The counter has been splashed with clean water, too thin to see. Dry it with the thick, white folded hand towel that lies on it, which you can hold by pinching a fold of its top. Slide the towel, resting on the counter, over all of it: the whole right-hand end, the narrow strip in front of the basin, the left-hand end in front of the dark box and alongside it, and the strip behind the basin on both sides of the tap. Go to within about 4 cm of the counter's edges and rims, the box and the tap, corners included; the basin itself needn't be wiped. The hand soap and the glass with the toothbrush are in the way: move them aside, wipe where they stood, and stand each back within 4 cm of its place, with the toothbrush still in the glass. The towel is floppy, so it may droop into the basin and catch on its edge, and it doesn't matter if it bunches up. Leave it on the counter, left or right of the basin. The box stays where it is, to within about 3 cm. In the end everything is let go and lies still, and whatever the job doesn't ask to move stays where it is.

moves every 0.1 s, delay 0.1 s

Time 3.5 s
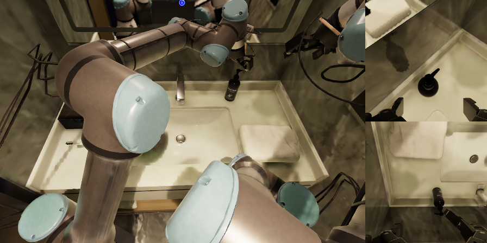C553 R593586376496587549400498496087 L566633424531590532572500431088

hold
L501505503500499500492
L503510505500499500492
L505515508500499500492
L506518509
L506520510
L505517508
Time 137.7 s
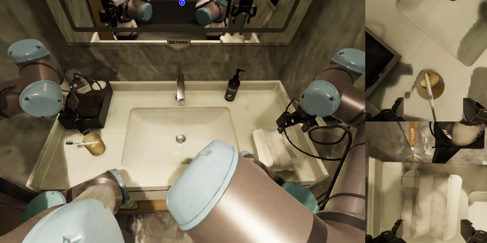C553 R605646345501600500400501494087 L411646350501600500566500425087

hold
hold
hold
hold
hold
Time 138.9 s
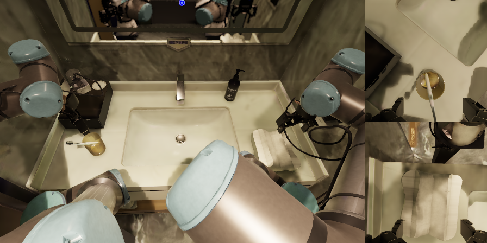C553 R605646345501600500400501494087 L411646350501600500566500425087

done
